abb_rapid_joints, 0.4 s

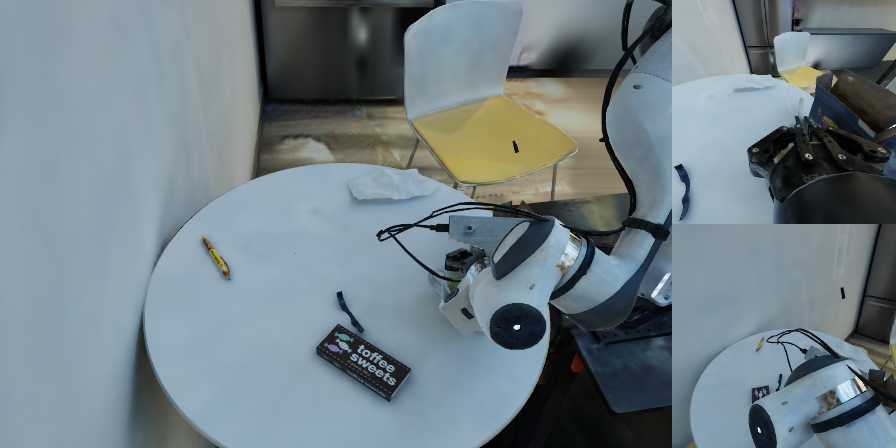R joints 28 18 4 -110 -38 80 -34, 448 72 108, -22 -84 -49, -97 25 0, 11. Camera 847 787 922, -14 -71 -69, -98 18 1
MoveAbsJ [27.7,18.4,3.8,-110.1,-37.7,79.6,-33.8], vmax, fine, tool0;
g_MoveTo 10.9;

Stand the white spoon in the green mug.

MoveAbsJ [27.6,17.8,3.9,-110.6,-37.7,79.7,-34.1], vmax, fine, tool0;
g_MoveTo 0.0;
